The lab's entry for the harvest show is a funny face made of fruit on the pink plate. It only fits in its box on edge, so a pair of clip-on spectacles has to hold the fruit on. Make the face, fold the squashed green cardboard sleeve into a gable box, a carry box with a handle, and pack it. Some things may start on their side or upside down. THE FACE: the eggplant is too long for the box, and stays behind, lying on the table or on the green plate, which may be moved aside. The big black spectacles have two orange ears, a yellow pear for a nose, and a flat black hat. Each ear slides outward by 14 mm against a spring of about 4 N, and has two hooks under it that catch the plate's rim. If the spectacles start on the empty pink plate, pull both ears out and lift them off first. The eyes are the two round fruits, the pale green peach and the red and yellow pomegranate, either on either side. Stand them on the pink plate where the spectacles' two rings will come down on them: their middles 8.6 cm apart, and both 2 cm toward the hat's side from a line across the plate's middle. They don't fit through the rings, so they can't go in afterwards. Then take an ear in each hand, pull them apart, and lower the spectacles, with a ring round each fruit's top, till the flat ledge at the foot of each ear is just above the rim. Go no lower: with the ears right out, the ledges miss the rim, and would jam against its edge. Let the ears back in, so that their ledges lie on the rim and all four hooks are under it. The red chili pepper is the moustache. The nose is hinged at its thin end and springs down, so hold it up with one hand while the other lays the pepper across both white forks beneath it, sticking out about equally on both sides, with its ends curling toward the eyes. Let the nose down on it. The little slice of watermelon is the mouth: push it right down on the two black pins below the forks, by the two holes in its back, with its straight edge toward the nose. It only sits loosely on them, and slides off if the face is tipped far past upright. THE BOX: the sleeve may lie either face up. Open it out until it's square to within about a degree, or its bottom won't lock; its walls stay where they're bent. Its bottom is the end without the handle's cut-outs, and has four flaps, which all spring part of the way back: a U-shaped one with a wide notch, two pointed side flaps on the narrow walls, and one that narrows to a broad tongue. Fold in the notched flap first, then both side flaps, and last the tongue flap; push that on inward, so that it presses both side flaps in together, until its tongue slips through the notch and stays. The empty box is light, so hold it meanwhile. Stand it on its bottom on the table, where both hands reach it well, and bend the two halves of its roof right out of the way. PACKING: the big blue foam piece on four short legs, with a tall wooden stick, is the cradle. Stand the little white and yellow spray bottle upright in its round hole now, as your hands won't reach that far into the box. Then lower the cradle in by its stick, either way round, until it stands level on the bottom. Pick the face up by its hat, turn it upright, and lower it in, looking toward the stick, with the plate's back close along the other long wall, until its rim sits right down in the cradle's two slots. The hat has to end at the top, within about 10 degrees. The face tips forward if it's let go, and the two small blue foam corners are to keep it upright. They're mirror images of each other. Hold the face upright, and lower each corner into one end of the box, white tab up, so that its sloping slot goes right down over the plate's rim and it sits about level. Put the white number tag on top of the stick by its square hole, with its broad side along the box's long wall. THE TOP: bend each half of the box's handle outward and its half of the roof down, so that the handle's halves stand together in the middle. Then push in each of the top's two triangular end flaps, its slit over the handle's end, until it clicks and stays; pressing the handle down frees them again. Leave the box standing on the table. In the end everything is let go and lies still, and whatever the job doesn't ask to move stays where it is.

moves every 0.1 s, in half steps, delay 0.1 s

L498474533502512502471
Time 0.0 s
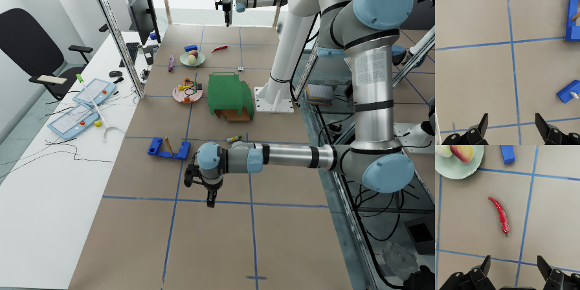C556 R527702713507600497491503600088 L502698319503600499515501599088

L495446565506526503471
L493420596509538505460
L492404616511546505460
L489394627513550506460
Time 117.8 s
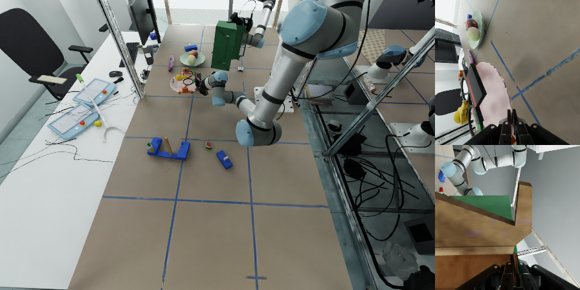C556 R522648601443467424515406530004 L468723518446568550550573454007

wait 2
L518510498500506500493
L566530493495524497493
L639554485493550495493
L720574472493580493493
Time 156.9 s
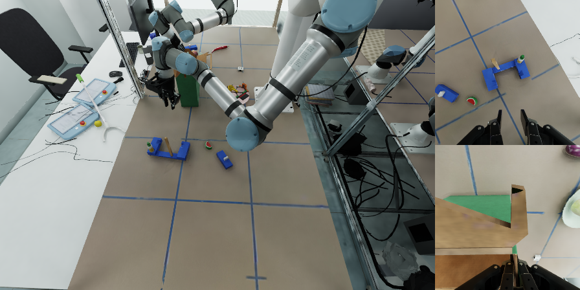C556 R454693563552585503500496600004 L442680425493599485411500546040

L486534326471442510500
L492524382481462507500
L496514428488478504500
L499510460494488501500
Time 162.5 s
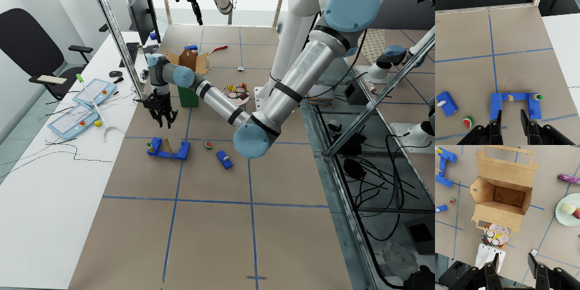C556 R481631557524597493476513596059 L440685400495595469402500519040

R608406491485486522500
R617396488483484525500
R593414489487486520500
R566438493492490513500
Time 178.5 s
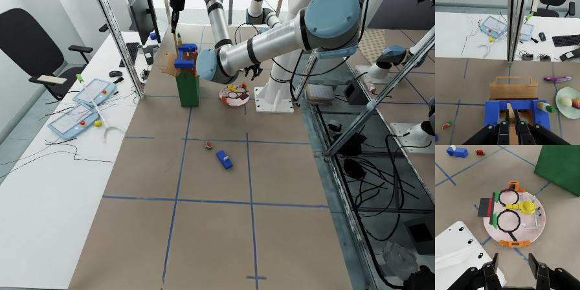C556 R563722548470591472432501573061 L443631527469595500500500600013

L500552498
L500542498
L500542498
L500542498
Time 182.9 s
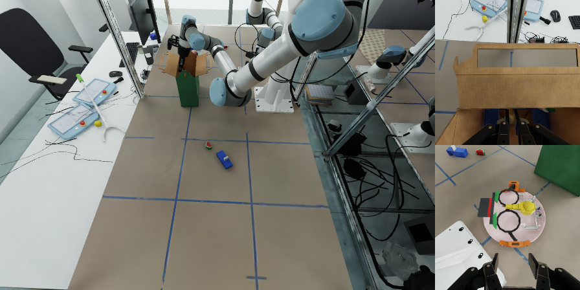C556 R563722548470591472432501573061 L443693527469595500500500600013

L501548496
L501548496
L501548496
L499538496
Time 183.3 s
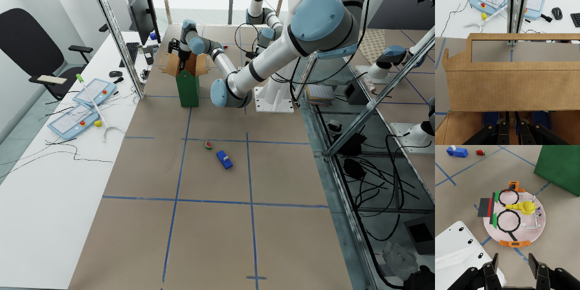C556 R563722548470591472432501573061 L443698527469595500500500600013

L499528496
L499518496
L499512496
L499508496500498500522
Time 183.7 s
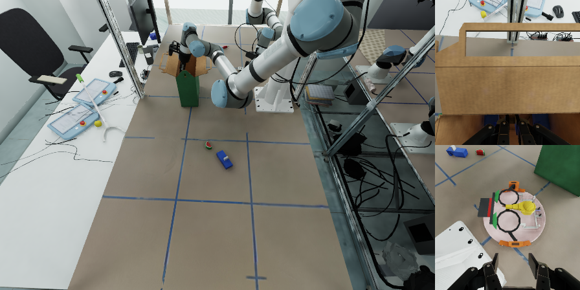C556 R563722548470591472432501573061 L443701527469595500500500600013

L499506496500500500522
L500502498500500500522
L500500498500500500522
L502500500500500500516
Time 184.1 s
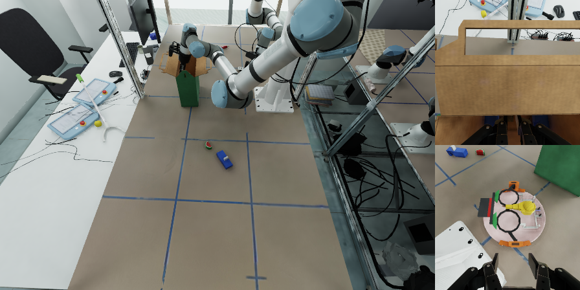C556 R563722548470591472432501573061 L443702527469595500500500600027

hold
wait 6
L500460498
L500420498
L498382498
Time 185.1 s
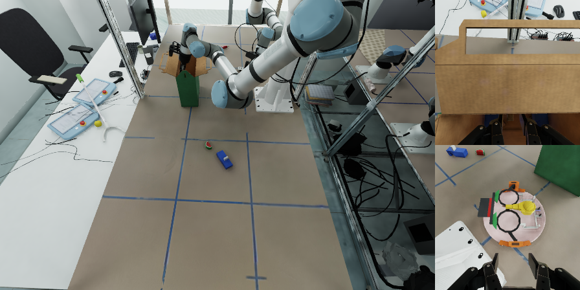C556 R563722548470591472432501573061 L444701527469595500500500600035

L496352501
L496338503
L498332502
L498330502
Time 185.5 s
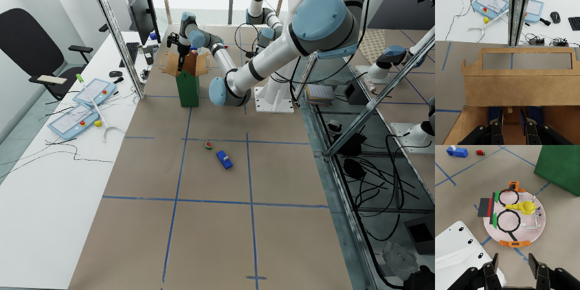C556 R563722548470591472432501573061 L444686526470595499500501600035

L498330502
L498370502
L498408500
L498446500
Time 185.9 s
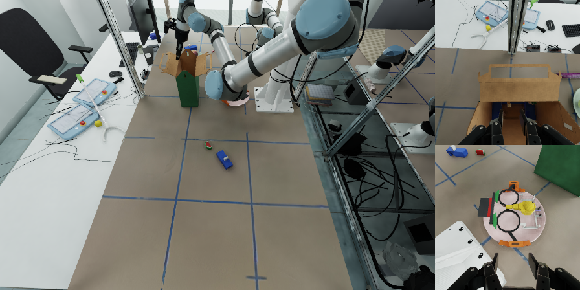C556 R563722548470591472432501573061 L444667526470595499500501600035

L498470500
L498484502
L498490502
L498492502
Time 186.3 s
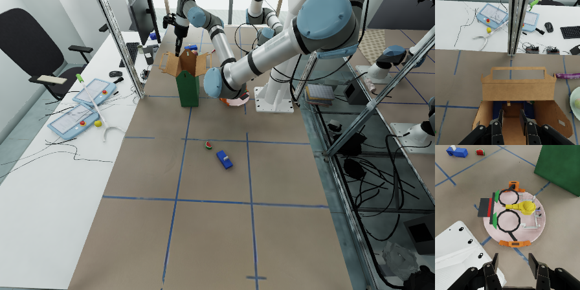C556 R563722548470591472432501573061 L444663526470595499500501600035

L498496502
hold
hold
hold
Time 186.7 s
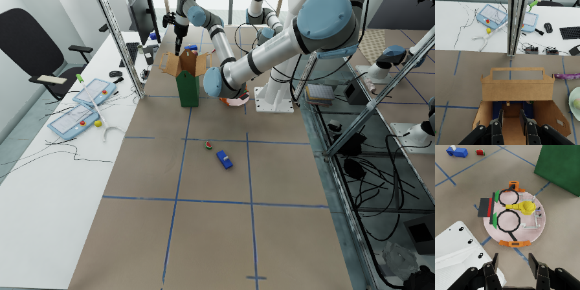C556 R563722548470591472432501573061 L443662527469595500500500600035

hold
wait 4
L520468483500500500513
L540432466500500500513
L558398452500500500526
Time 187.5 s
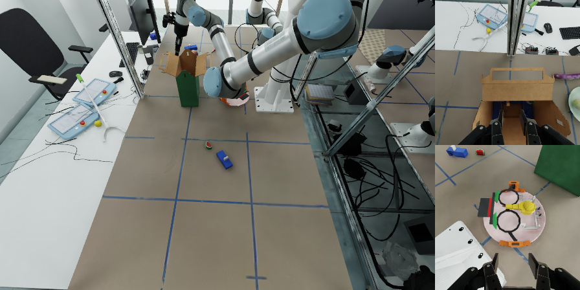C556 R563722548470591472432501573061 L444661526469595500500500600035

L568374440500500500526
L556398452500500500517
L541428464500500500513
L525460478
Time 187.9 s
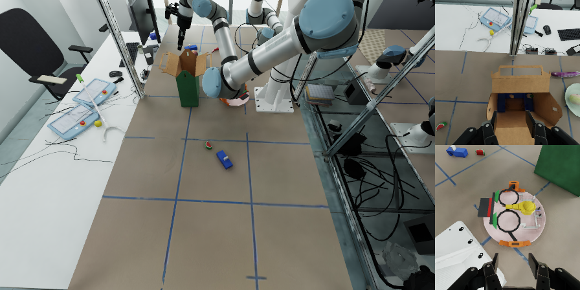C556 R563722548470591472432501573061 L451648521469595500500500600059

L513480488
L507490493
L503496495
L501498496
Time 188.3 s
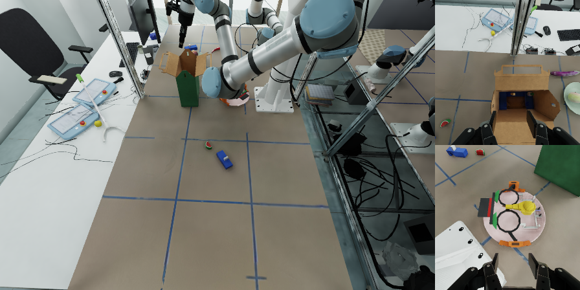C556 R563722548470591472432501573061 L453645519469595500500500600061

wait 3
L504500497
L510504501498506498500
L519510505497514496500
L532516510495526495500
L546526514493538493500
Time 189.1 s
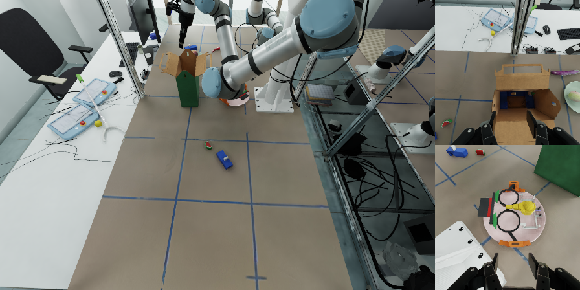C556 R563722548470591472432501573061 L454645519470595500502501600061

L561532516491550493500
L573538518489560491500
L586544521488568489500
L598548523486578488500
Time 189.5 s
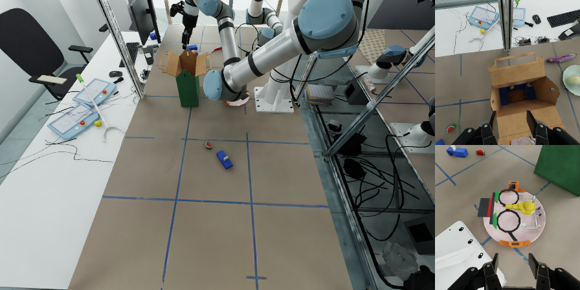C556 R563722548470591472432501573061 L460648520473596502521504598061

L608550522486584488500
L616552522486592488500
L624552519488598487500
L630552519490602487500
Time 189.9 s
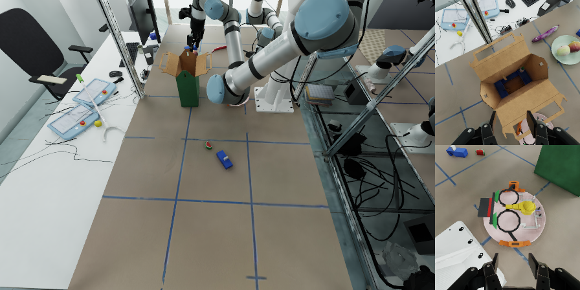C556 R563722548470591472432501573061 L472654523479598505553507585061

L635550516490606487500
L639548513492608487500
L641546511494608489500
L642544507496608488500
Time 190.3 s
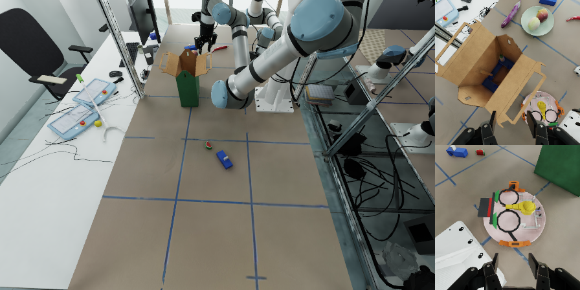C556 R563722548470591472432501573061 L488660524487599508584507554061

L640540503498608488500
L637536499499606490500
L633532498501602490500
L628528494503596492500
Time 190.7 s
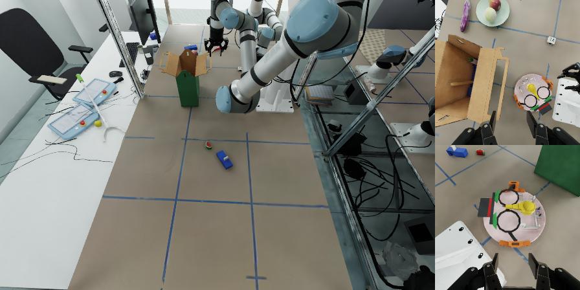C556 R563722548470591472432501573061 L504665525496599511599503512061

L620524494505590491500
L612520491505584493500
L600518490505576493500
L588514492505566493500
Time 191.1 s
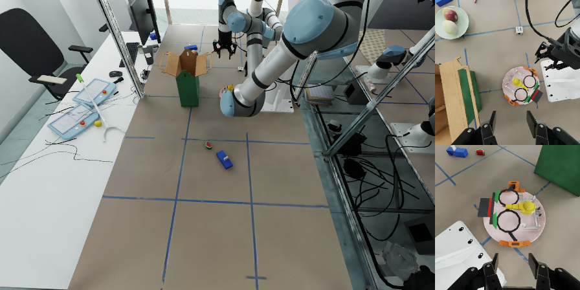C556 R563722548470591472432501573061 L518668524504599512596500474061

L574512492505556495500
L560508494503544495500
L544506496504532497500
L530504498502520498500
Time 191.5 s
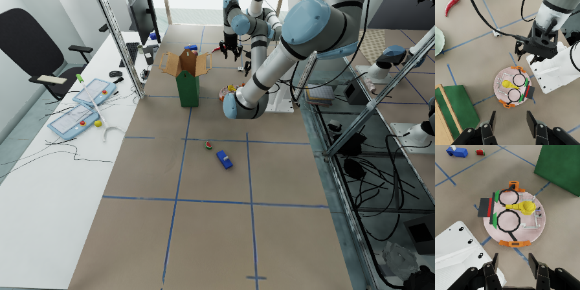C556 R563722548470591472432501573061 L528669523509599513587498451061

L518502500502512498500
L510502501502506500500
L506502501
L504502501
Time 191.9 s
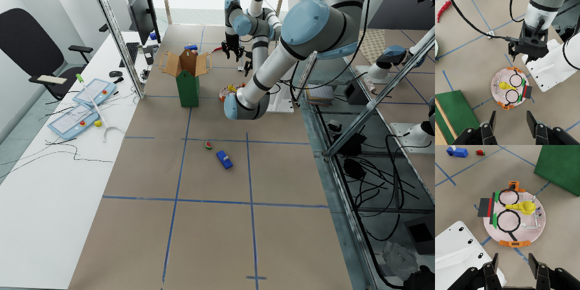C556 R563722548470591472432501573061 L530669522510599513584498446061

L504500501
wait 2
L498510502500502500500
L486542500500506498500
L471586494502512498500
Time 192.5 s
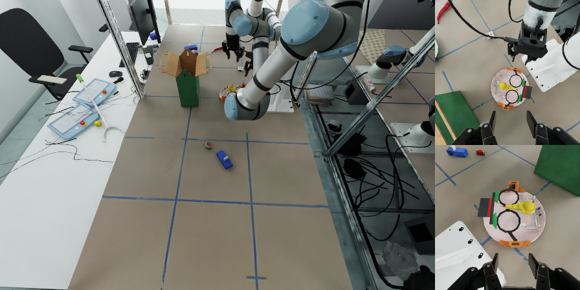C556 R563722548470591472432501573061 L530670523510599513583499445061

L455638482502520498500
L443682465504524497500
L436716442504528497500
L437732422506530499500
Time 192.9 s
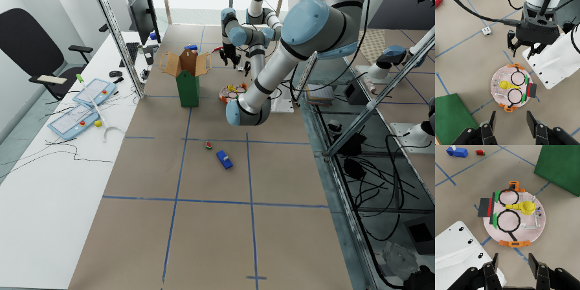C556 R563722548470591472432501573061 L526684521512598513579499439061

L452682432504524499500
L459672423504522499500
L467650422504520499500
L474622431502516500500
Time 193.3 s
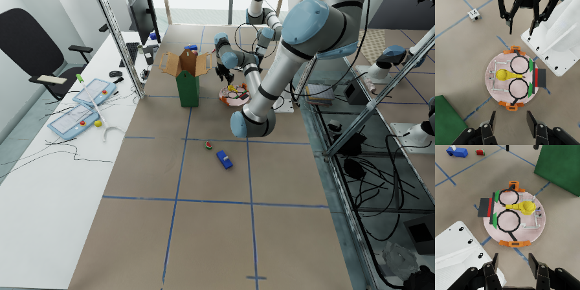C556 R563722548470591472432501573061 L520708513514598514572500431061

L483586448502510498500
L489554467500506498500
L494530483
L495514491
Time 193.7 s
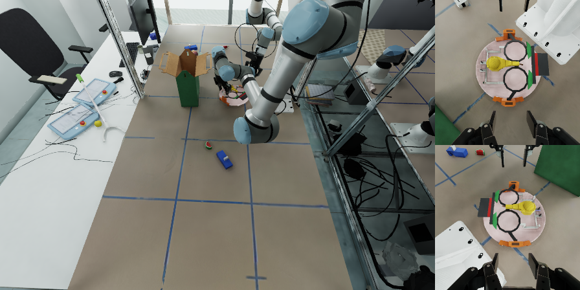C556 R563722548470591472432501573061 L517719506515598514568500427061

L495508497
L498504498
L498502498
hold
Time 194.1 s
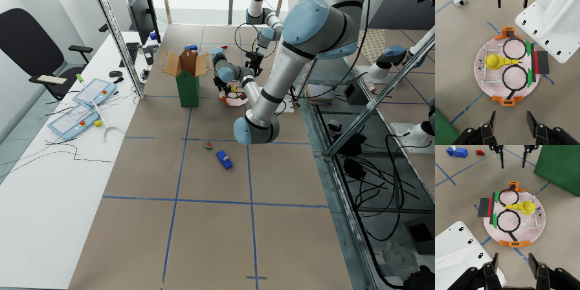C556 R563722548470591472432501573061 L517720505515598514568500427061

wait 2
R494510499 L498514502
R487520496 L501524506
R481530495 L501536510500502500500
R477536493502502500500 L504542514
R477540491 L506546515
R475542491 L506546517
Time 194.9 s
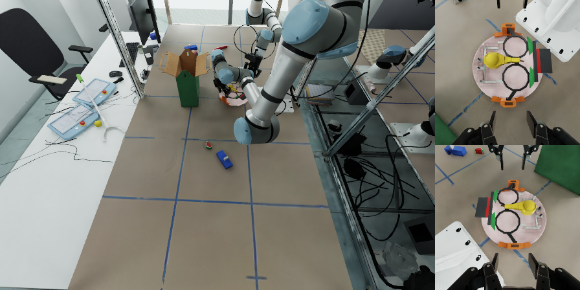C556 R561725547470591472432500573061 L517725506516598514568499426061

R477540491 L506544517502502502500
R477538491 L506542515
R481530495 L506532513
R485528494 L506530511
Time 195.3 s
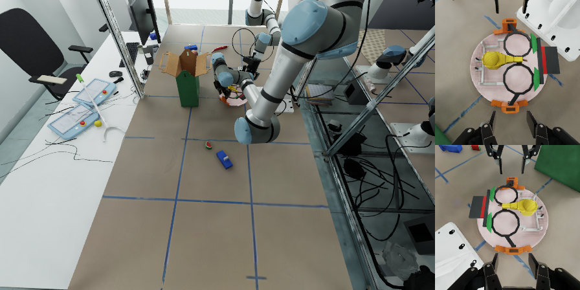C556 R559729546470592473433500574061 L518729507515598514567500426061

R487526494 L505528509
R489526493 L505528507
R489524491 L505526507
R491524493 L505524507
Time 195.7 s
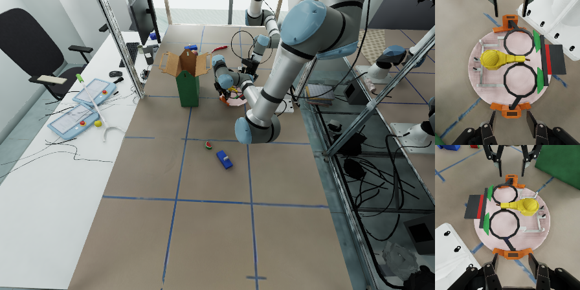C556 R557733546470592473433500574061 L518733508515598514567500426061

R491522493 L505522505
R491520493 L505520505
R493516495 L505518505
R493514495 L505516505
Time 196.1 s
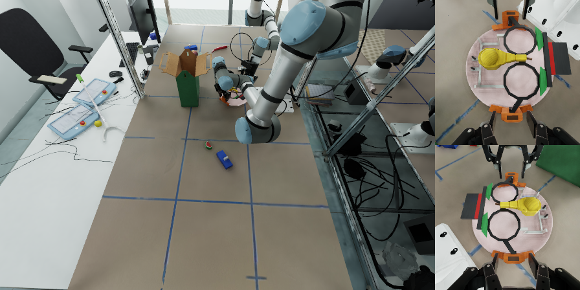C556 R557735545470592473433500574061 L518736509515598514567500426061

R494512497 L505514505
R495510497500502502460 L505510505500502500460
R496506499500502502460 L505508503500502500460
R498504498500502502460 L503504504500502500460
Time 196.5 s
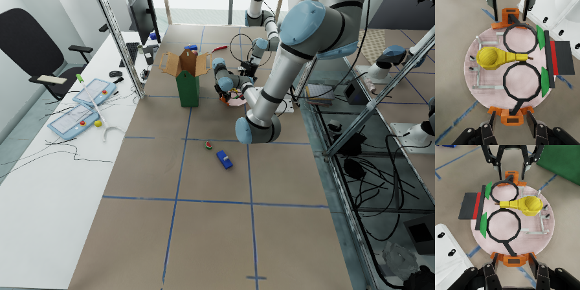C556 R556737544470592473433500574061 L519737509515598514567500426061

L503502504
R500502500500500500460 L503500504500500500460
R500502500500500500462 L503500504500500500461
R500502500500500500462 L503500504500500500461
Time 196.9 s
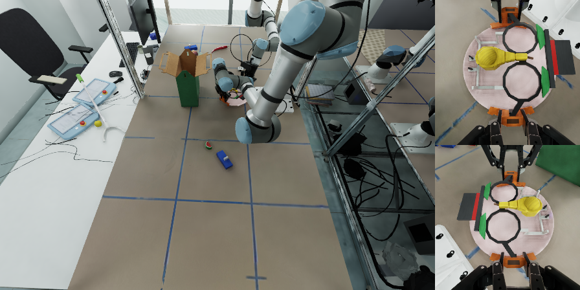C556 R556737544469591473433499574039 L519738509515598514567500425039

R500502500500500500462 L503500504500500500461
L503500504
L503500504
L503500504
L503500504
R502502502 L500500502
R505502503 L498500500
R507500505 L496500499
R507500507 L495500497
R509500507 L494500497
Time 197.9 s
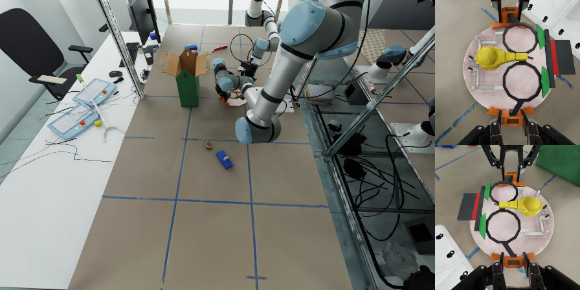C556 R556737544469591473433500574039 L519738509515598514567500425039

R509502509 L491500495
R509502507 L491500495
R509500507 L491500495
R509500507 L493500495
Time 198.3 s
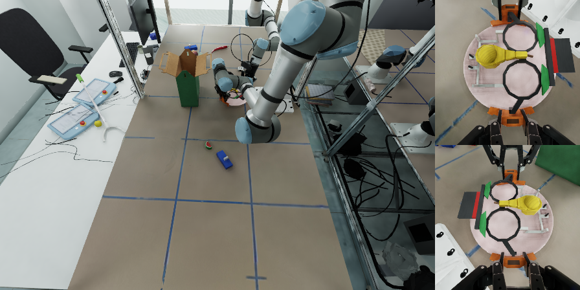C556 R557737545469591473433499574039 L518738508515598514567500425039

R507500505 L493500495
R507500505 L493500495
R507500505 L493500495
R507500505 L493500495
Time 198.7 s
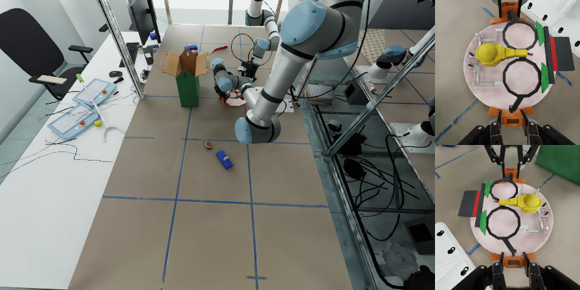C556 R557737546469591473433499574039 L517738508515598514567500425039

R509500505 L493500495
R509500505 L493500493
R507500505 L493500495
R505500503 L495500497
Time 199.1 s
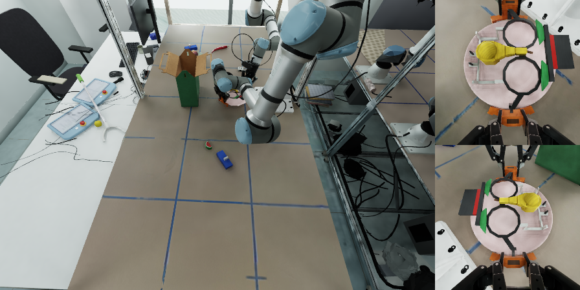C556 R558737546469591473433499574039 L517737507515598514567500425039

R504500501
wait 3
R502492500 L500494502
R500486500 L500486500
R500474500 L500474500
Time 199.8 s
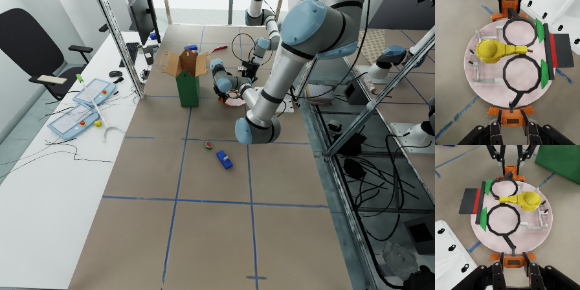C556 R558737547469591473433499574039 L516737507515598514567500425039

R500466500 L500464500
R498452500 L500448502
R496440499 L503438504
R491436495 L507434507
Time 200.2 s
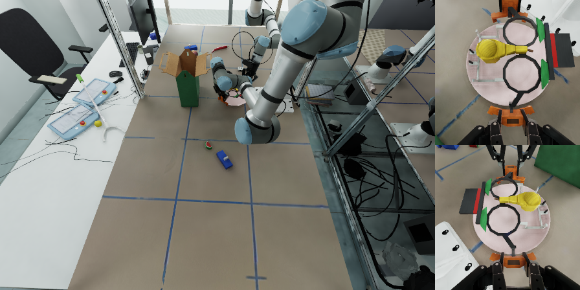C556 R558733546469591473433500574039 L516734506515598514567500426039

R487436492 L512434513
R482438486 L516436516
R480440485 L519438518
R484456488 L516452516
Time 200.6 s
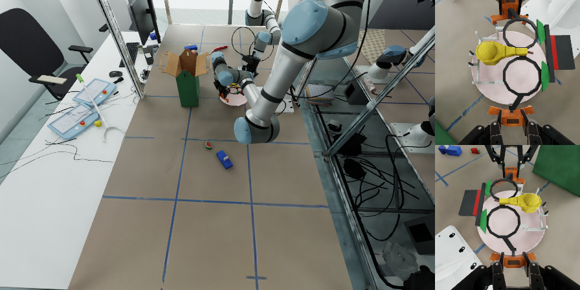C556 R557725546470591473433500574039 L517726507515598514567500426039

R487470492 L512466511
R491482495500500500523 L507478507
R494490499500500500523 L505488505
R496496501500500500523 L503492506
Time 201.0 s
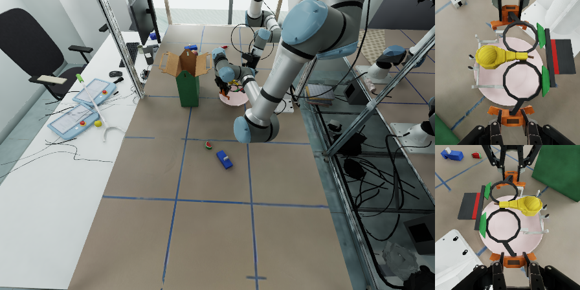C556 R556721544470591473433500574039 L518722508515598514567500426039

R496498501500500500523 L503494504
R496498501500500500523 L503496504
R496498501500500500507 L503496504
L503496504
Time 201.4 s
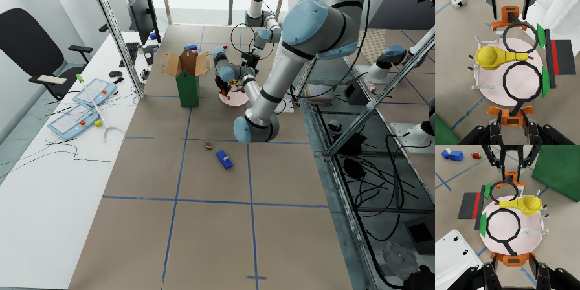C556 R556721544470591473433500574062 L518722508515598514567500426039

L503496504
L503496504
L503496504
hold
hold
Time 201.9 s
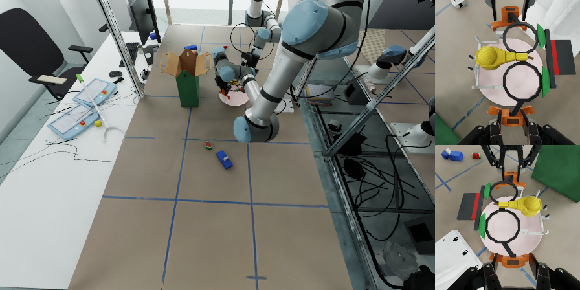C556 R555721544470591473433500574062 L519721509515598514567500426039

hold
R505490503
R509480505
R511472509
R514470510
